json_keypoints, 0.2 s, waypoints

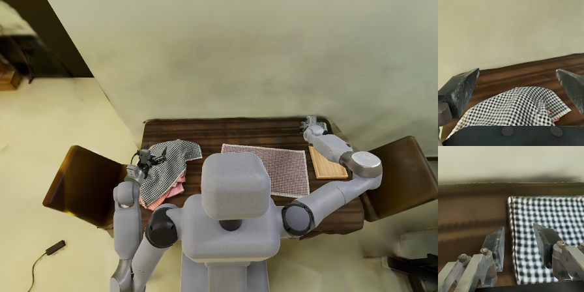R 660 -530 32, 66 -21 -72, -8 -97 21, 37. L 423 329 234, 93 -26 -26, -28 -96 -1, 88. Camera -162 43 1214, 51 -2 -86, -2 -100 1
{"right": {"points": [581.5, -504.8, 118.8, 662.8, -502.4, 26.0, 658.0, -557.9, 37.8]}, "left": {"points": [311.4, 361.0, 264.9, 408.0, 277.3, 233.7, 437.9, 381.3, 234.8]}}

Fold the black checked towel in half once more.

{"right": {"points": [583.3, -501.2, 101.9, 664.2, -499.2, 9.0, 659.6, -553.5, 20.5]}}
